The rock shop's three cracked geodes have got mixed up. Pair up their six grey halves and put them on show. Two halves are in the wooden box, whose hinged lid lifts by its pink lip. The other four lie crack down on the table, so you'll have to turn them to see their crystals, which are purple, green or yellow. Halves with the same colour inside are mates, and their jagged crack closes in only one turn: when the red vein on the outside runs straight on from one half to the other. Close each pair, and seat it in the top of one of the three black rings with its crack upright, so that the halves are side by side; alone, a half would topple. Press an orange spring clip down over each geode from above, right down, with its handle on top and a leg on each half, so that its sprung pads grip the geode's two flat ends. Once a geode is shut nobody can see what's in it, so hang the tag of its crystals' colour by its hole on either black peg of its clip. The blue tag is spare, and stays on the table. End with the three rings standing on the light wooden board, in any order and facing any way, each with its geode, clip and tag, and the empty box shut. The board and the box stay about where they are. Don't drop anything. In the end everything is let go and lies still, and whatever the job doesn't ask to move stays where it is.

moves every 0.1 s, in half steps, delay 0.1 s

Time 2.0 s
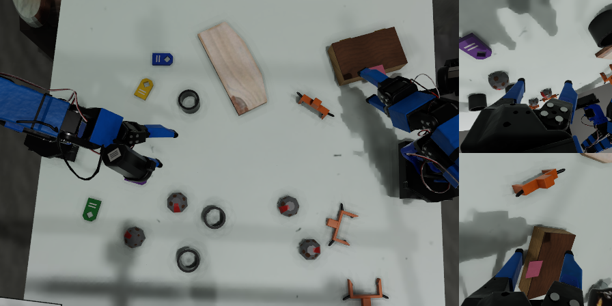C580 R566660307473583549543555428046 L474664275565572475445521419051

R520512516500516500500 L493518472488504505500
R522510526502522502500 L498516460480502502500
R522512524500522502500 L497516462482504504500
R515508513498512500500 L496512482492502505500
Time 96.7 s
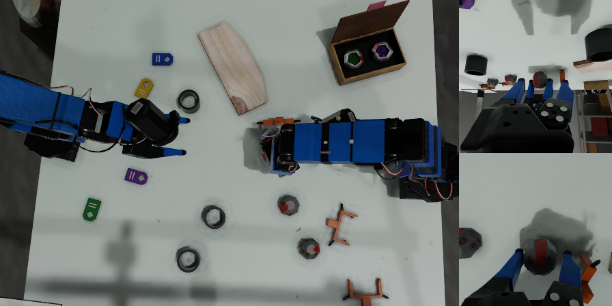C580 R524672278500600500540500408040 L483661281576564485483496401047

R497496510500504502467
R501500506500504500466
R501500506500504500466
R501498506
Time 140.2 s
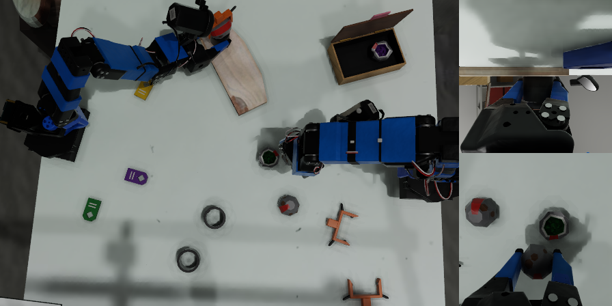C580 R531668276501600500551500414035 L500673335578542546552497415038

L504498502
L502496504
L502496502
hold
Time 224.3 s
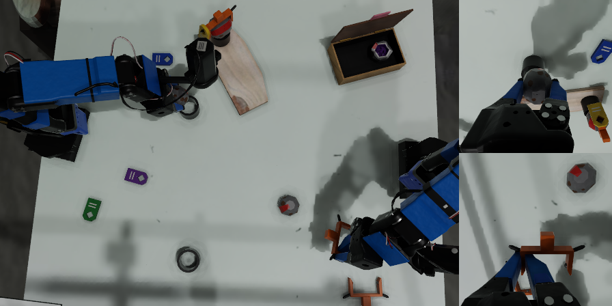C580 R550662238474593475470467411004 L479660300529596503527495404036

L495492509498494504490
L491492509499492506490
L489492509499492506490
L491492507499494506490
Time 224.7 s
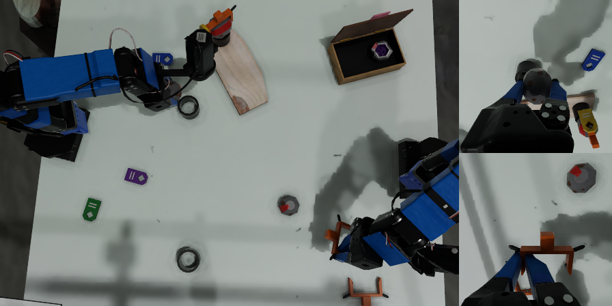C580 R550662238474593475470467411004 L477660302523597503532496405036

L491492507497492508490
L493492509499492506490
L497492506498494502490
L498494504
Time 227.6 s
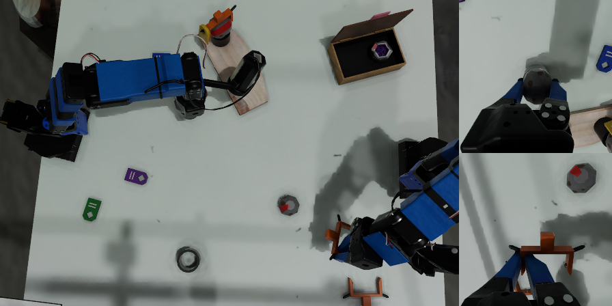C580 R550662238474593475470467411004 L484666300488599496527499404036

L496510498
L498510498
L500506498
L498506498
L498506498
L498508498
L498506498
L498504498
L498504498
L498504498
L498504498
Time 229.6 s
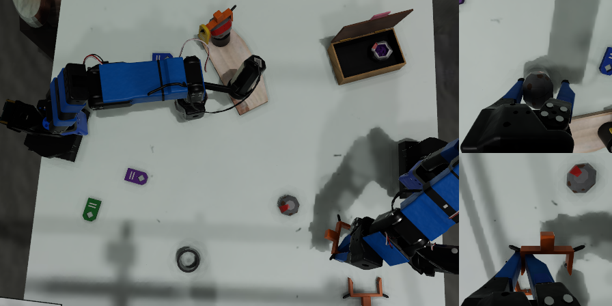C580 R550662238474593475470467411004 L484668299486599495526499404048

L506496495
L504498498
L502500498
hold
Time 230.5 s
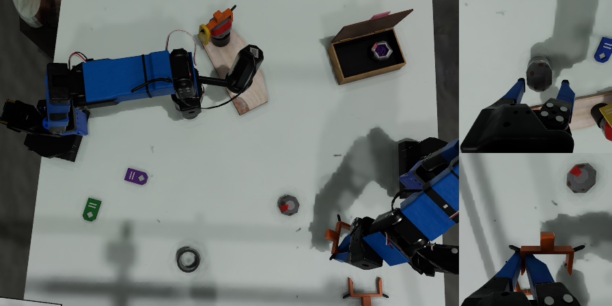C580 R550662238474593475470467411004 L485659299499600498525498403048

L500496498
L507494493501506492500
L515492489503512484500
L509494493501544490500
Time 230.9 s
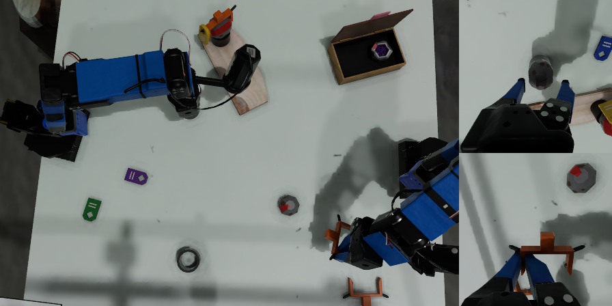C580 R550662238474593475470467411004 L486658298503600498523497403048

L500500498502574500500
L500502498502580500500
L500502500502578498500
L500500500502578500500
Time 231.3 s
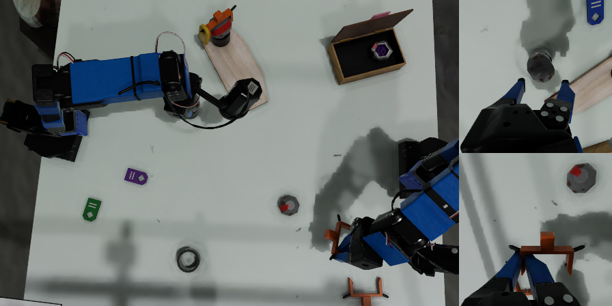C580 R550662238474593475470467411004 L486658298504600498470500405048

L500500500502578500500
L500500502502576500500
L498502502502576500500
L500500502502578498500
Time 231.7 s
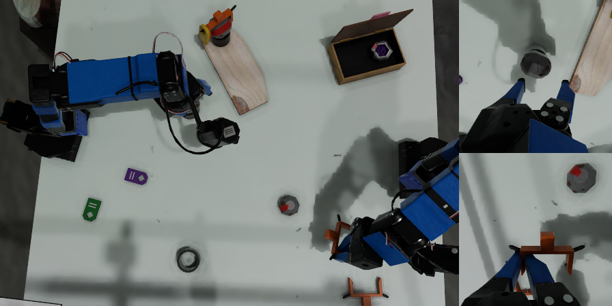C580 R550662238474593475470467411004 L486657297503600499420502440048

L500500502502576500500
R480498524503500508496 L508496495503546492500
R460496548506500518496 L515492487502518482500
R455496556506502524496 L518490480502512480500
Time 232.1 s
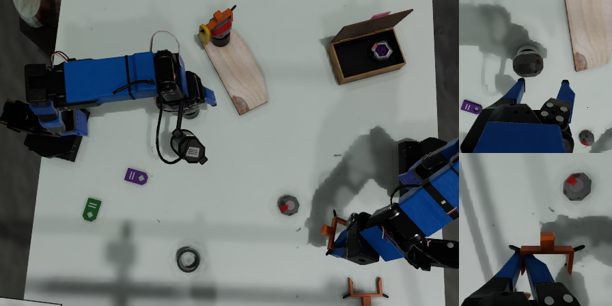C580 R547662241470592476472467410004 L488657297507600501402507479048

R471498537503502516496 L511496485501510490500
R471498535507500513496 L511496487501508488500
R458496546512496519496 L516492482502510480500
R457496554514500519496 L516490480502512478500
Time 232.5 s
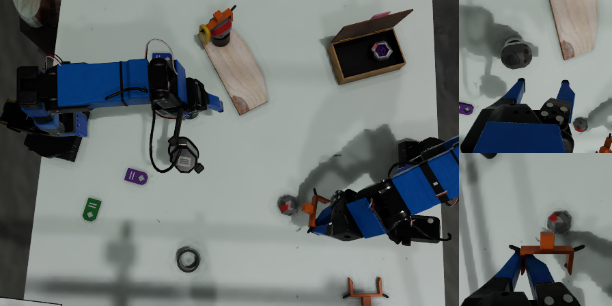C580 R539660250457588480477467408004 L491655294519598501403519485048

R457498554518498518496 L518490482502512478500
R457500556520496518496 L520490480502514478500
R464500549517498514496 L516492482502512480500
R460496548519496514496 L518490480502512478500
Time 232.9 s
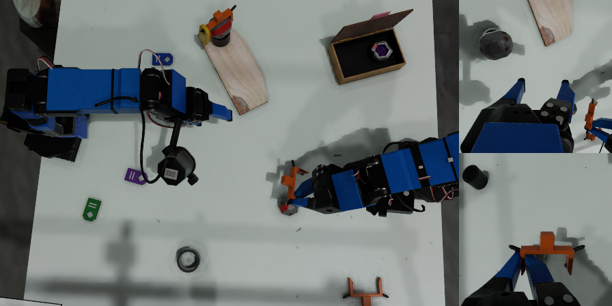C580 R531660262446583489483477404004 L495653290535594500407535494048

R457496552523492514496 L522488476502512476500
R466498541519496510496 L516490480500510480500
R467498537519494510496 L515490485500508480500
R466496541521492510496 L518490482500510478500
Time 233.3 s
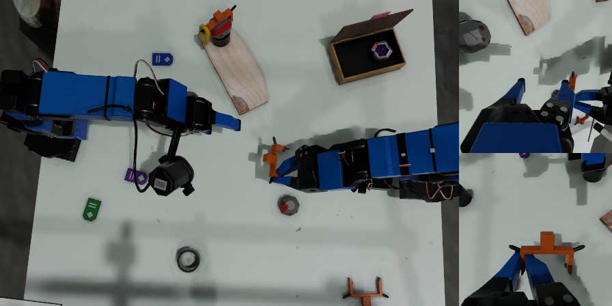C580 R523659271438578499490490401004 L499650286550587497413550501048

R467496539519494508496 L516490480500510480500
R480498522511496505496 L509496489501506490500
R484500518509496505496 L507498491501504492500
R482500518512494505496 L509498489501506490500
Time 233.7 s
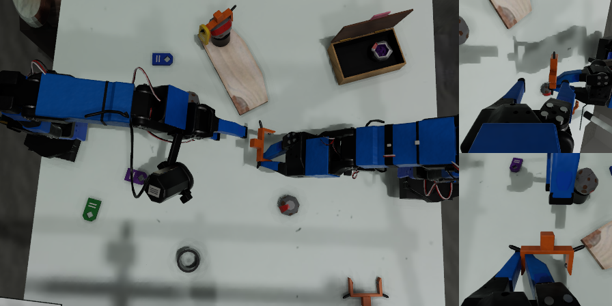C580 R518659277434575505494501400004 L502648283560580495420560505048

R484500520510496503496 L507500489501506492500
R485498515508498503496 L505500493499504492500
R487498513506498503496 L503502494499504494500
R489500511506496501496 L503502492500504496500
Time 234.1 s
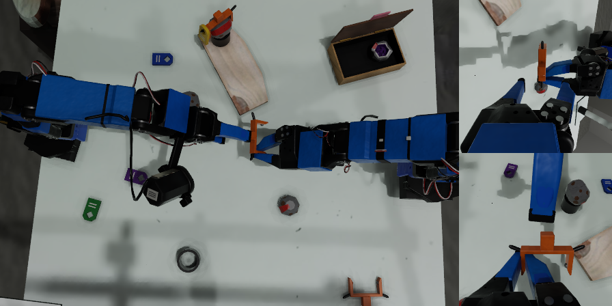C580 R515658281432573508496507400004 L504648281564576493424565507048

R489500511508496501496 L505500493501504494500
R487500511508496503496 L505500493501504494500
R489500509504498504496 L504502496
R494500505526476498496
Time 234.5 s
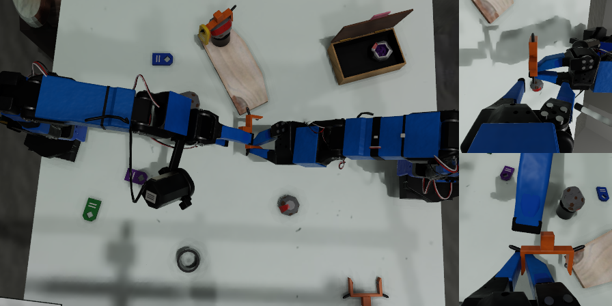C580 R513658283430571510498512401004 L505647280568573492427568508048

R496500500550452494496
R498502500553448491496
R500504500553448489496
R500502502553448491496
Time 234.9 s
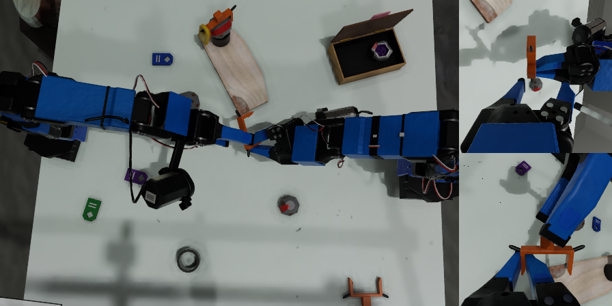C580 R511656283429569511530545416004 L505647280568573492428569508048

R500504500553448491496
R502506500530472493496
R502504500506494497496
R502504500
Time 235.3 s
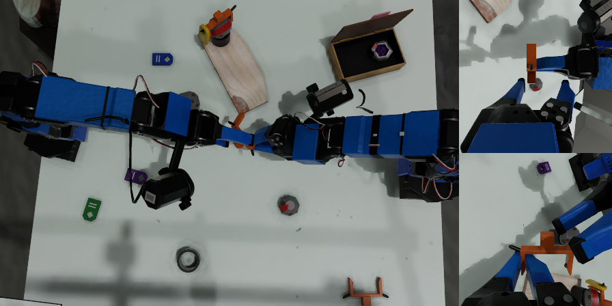C580 R511656284428569512552564443004 L505647280568573491428569509048

R502504500
R502504500
R502504500
hold
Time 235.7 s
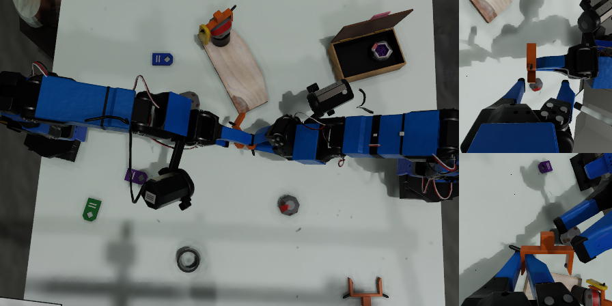C580 R511656284429569512552564443004 L505647280568573491428569509048

hold
L509504505500498500476
L517506509502498500476
L517500509502498498485
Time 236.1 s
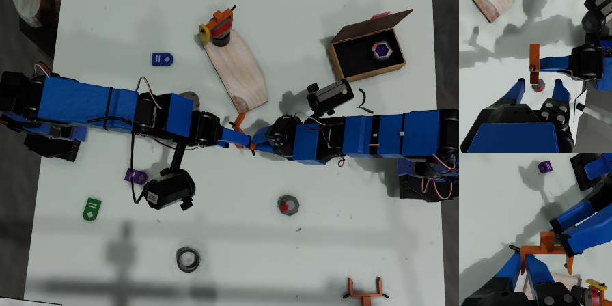C580 R511656284429569512552564444004 L506649280566574492426567509034

L516498505
L514504505
L512504505
L512502505
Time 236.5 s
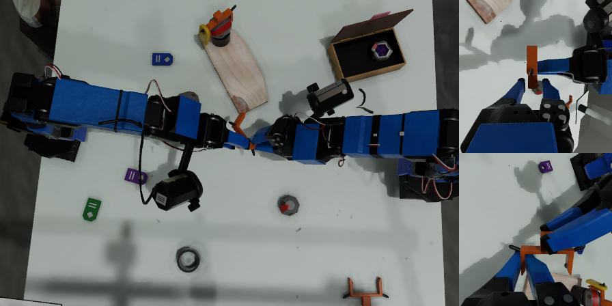C580 R511656284429569512552564444004 L508651279566574492426567510025

L514504505
L510498503
L505494506
L505492506
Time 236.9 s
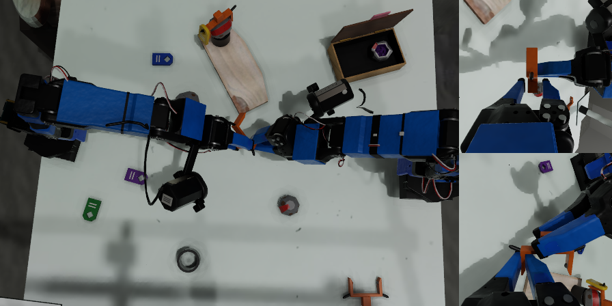C580 R511656284429569512552564444004 L509652279566574492426567510025

L505492506
L505492506
L505492506
L502494504
L502496502
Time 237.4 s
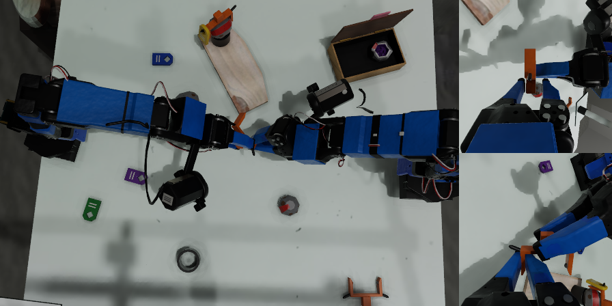C580 R511656284429569512552564444004 L510652280567574492427567510025

hold
hold
hold
hold
L500500500498498502475
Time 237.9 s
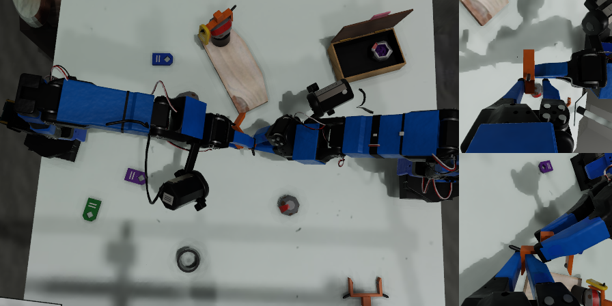C580 R511656284429569512552564444004 L510651280567573492427568510025

L500500500500498504475
L500502500500500504487
L500502500500500502489
L500500500500500502489
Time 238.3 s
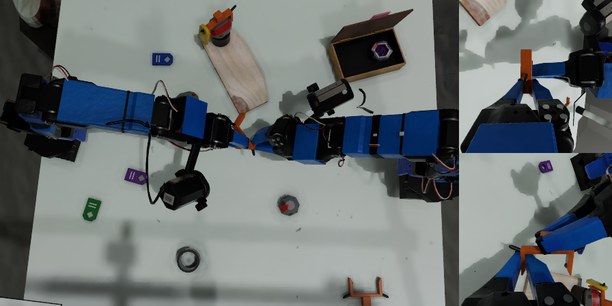C580 R511656284429569512552564444004 L510651280568573492427568510011

L500500500500500502489
hold
R500500498500500500514
R498500498500500500515
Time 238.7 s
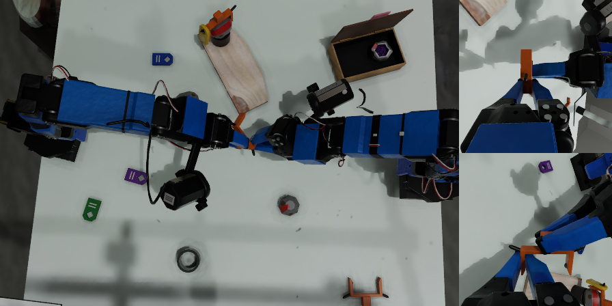C580 R511656284429569512552564444005 L510651280567574492427568510011

R500500500500500500511
hold
hold
hold
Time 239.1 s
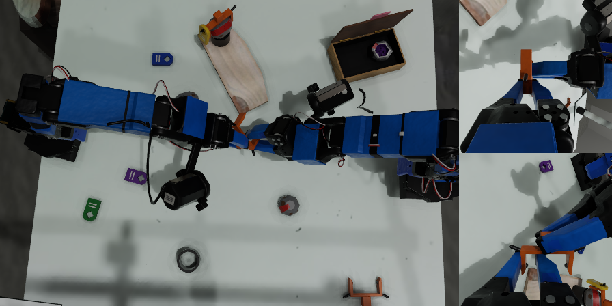C580 R511656284429569512553564444017 L510651280567574492427567510011

hold
R499500494
R499498488500496502500
R521478488
R545462488498500498500
R539460490
R528470493
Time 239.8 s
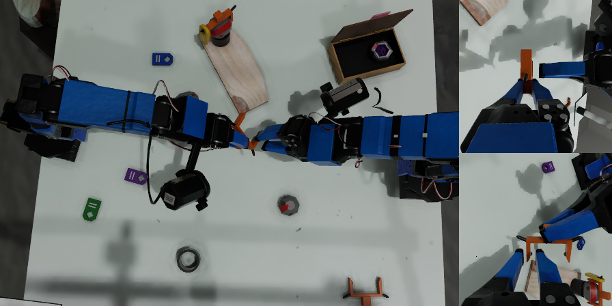C580 R517652282429570511554563444017 L510651280567574492427567510011

R516484495
R504494496
hold
hold
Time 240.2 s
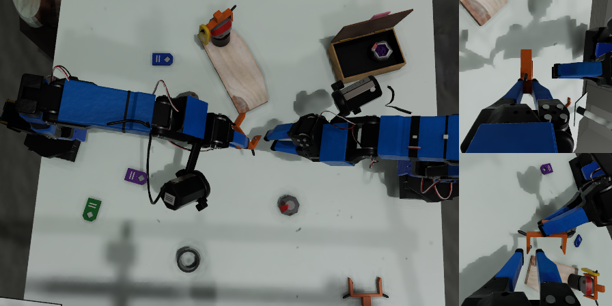C580 R519649282429570511553563444017 L510651280567574492427567510011

R520502522507502493527 L490490503
R538506547515506489527 L480480504
R544504560517512488517 L476474502
R532504539509510491500 L482488502
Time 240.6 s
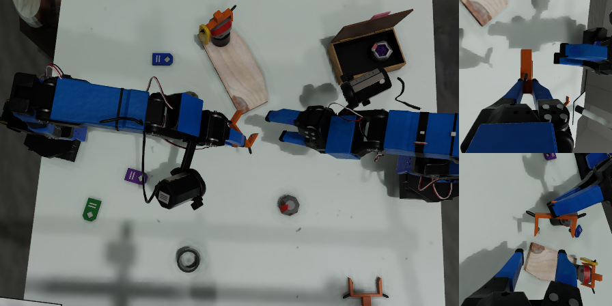C580 R524650287433572517556564447041 L508648280567574492427567510011

R535502535509508489500 L489496507498496496490
R550506542514506483500 L485502513497494492490
R557506549516508482500 L487500515497492490490
R535504529509506489500 L491500509497496494490
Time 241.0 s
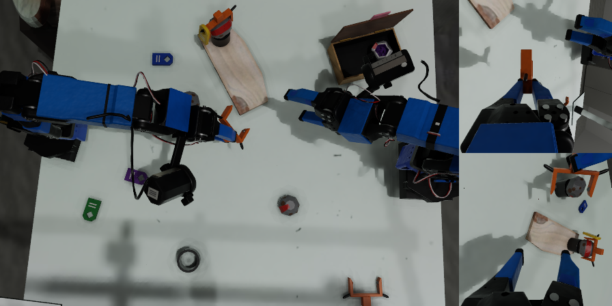C580 R533651296442577528560563451043 L505648282568573494428569507011

R533502531507508487500 L498498502482480498490
R546504544510508481500 L500498500462464501490
R551502550510512481500 L500498498462462501490
R554500545508510481500 L500500496462464501490
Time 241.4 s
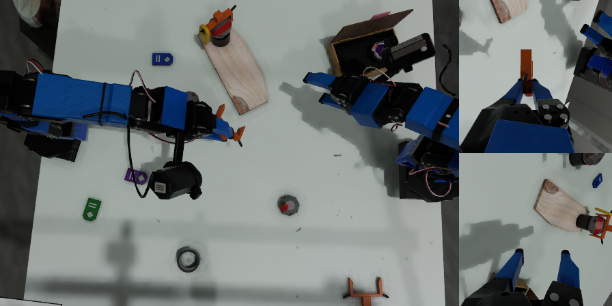C580 R542653304454581535565558452043 L504648283569572494428567480011

R556500545508510481500 L500500498460462502490
R556500543508510481500 L500500498460462502490
R560504539504508478500 L502498496462464501490
R562506539500508478500 L502498496464466501490
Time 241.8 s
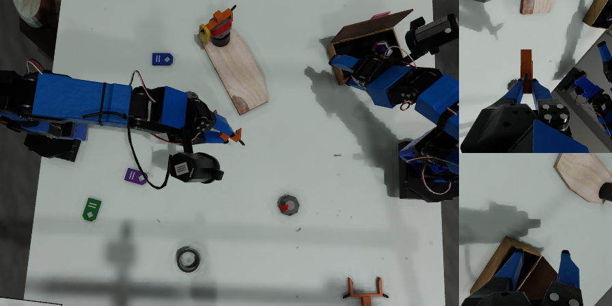C580 R554654312469586541572549451043 L504648284569572493439553441011

R564508536496508478500 L502496496464466501490
R542506522495506486500 L499496494476478500490
R540504524495506486500 L499498494472476501490
R555506533494504482500 L499500494460462504490
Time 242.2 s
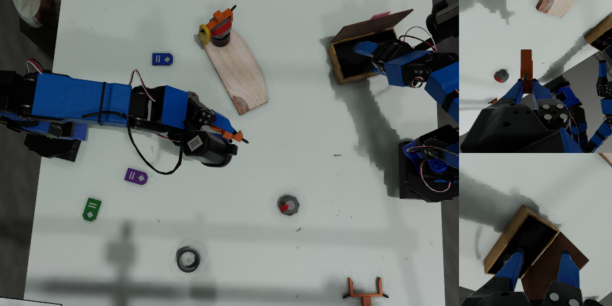C580 R565656318483590541576538447043 L504648284571570492456535417011

R557506535495506484500 L501498494462464503490
R551504528493506489500 L501500492454458504490
R548504524493504489500 L499502494444446505490
R524502522495500494500 L480502518467462495490
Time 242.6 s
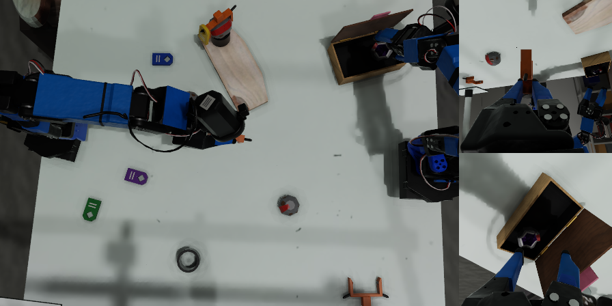C580 R575657324494593537578527444043 L504647284572569491487501401011

R502500522 L461504540493480485490
R494498521500496500500 L458508546499482484490
R494500521 L456512544499480486490
R492500523 L452512545499478484490
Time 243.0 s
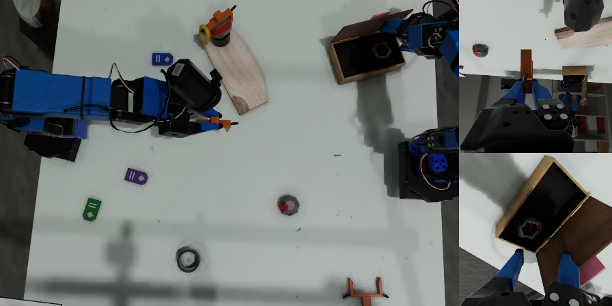C580 R577657328496593536579525444043 L497649291578563498504492400011

R494500519 L459512538499480486490
R493500515500496500500 L459512538501480486490
R495500511 L457510540501478486490
R497498508 L463512533501480490490
